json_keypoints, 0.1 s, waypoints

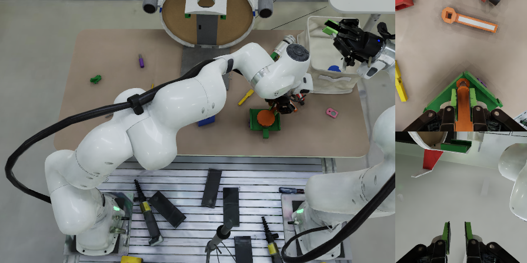R 476 -359 371, 27 92 28, -95 30 -8, 22. L 355 -243 64, 1 0 -100, -70 -71 -1, 18. Camera -245 18 1165, 42 2 -91, 2 -100 -1
{"right": {"points": [444.1, -469.7, 337.0, 496.6, -365.6, 372.4, 456.3, -352.8, 369.1]}, "left": {"points": [354.1, -242.5, 184.2, 342.0, -256.0, 64.1, 368.8, -229.0, 64.4]}}

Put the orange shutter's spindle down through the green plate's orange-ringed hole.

{"right": {"points": [443.9, -469.4, 336.8, 496.4, -365.3, 372.4, 455.8, -352.5, 369.1]}, "left": {"points": [354.8, -241.1, 176.2, 348.4, -249.6, 56.3, 362.5, -235.4, 56.2]}}
